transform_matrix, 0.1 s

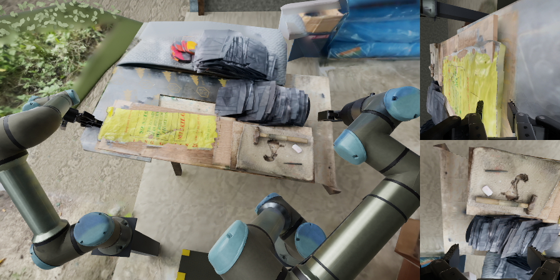R 376 -444 423, 48 0 -88, -1 100 -1, 88. L 551 600 34, -4 -86 -50, 1 50 -87, 34. Camera -106 -37 1087, 49 2 -87, 5 -100 0
right matrix: -0.878 -0.012 0.479 0.376 -0.015 1.000 -0.003 -0.444 -0.479 -0.010 -0.878 0.423; gripper: 0.088
left matrix: -0.999 0.012 -0.036 0.551 0.038 0.501 -0.865 0.600 0.008 -0.865 -0.501 0.034; gripper: 0.034

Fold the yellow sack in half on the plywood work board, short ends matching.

left matrix: -0.999 0.016 -0.035 0.550 0.039 0.502 -0.864 0.586 0.004 -0.865 -0.502 0.033; gripper: 0.035
